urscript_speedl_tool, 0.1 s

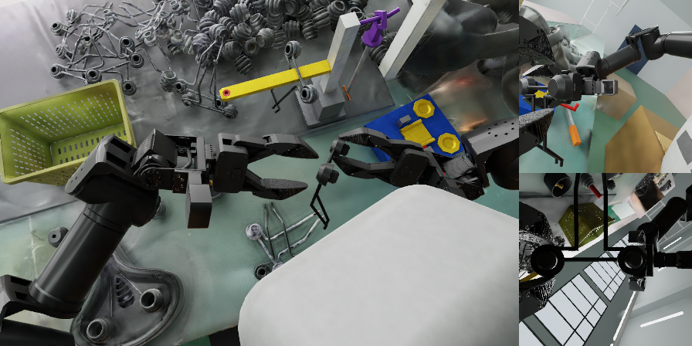R 159 644 246, -97 -9 22, 21 -77 60, 41. L 84 564 173, 97 26 -1, -22 77 -60, 58. Camera 894, 0 96 29, 100 0 0

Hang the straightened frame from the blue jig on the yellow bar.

speedl(in_tool([0.000, 0.000, 0.000, 0.00, 0.00, 0.00]), a=5) # right
rq_move(255) # right
speedl(in_tool([-0.004, 0.003, 0.043, -0.03, 0.01, 0.00]), a=5) # left
rq_move(96) # left
